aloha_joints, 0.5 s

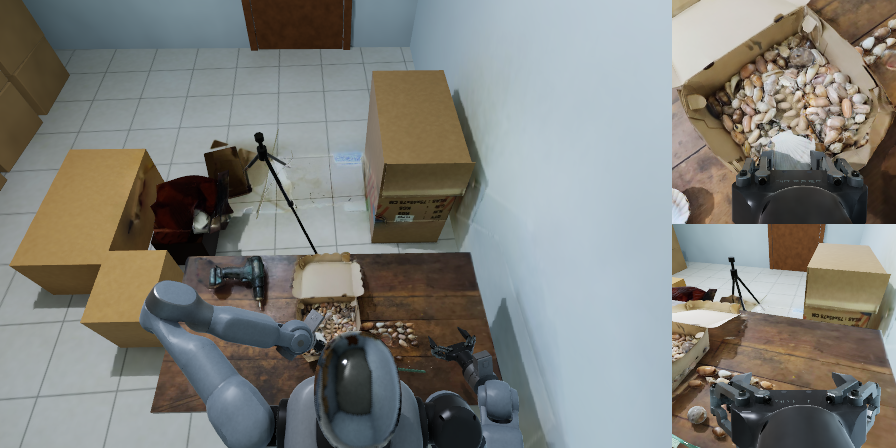R joints -118 71 70 136 27 -28 -30, 303 -328 168, 80 22 -57, 26 -96 0, 103. L joints -34 -47 102 -129 -120 17 -48, 312 89 49, 24 -17 -96, -60 -80 -1, 47. Camera -93 38 1393, 56 -1 -83, -2 -100 1
[-0.594, -0.816, 1.789, -2.246, -2.090, 0.302, -0.837, 0.46, -2.057, 1.240, 1.220, 2.378, 0.463, -0.496, -0.515, 1.00]

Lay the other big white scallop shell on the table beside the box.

[-0.702, -0.745, 1.759, -2.335, -2.192, 0.354, -0.878, 0.23, -2.057, 1.240, 1.220, 2.378, 0.463, -0.496, -0.515, 1.00]
